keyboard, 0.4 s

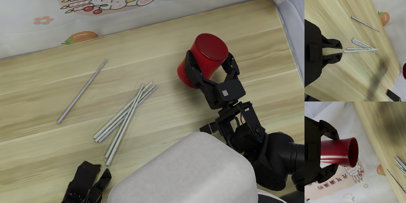R 125 922 332, -40 4 92, -81 -48 -33, 88. L -141 1096 27, 25 83 50, 89 0 -45, 16. Camera 1123, 0 98 20, 100 0 0

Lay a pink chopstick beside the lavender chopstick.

R> x20 L> d5 f14 w7 q1 x2
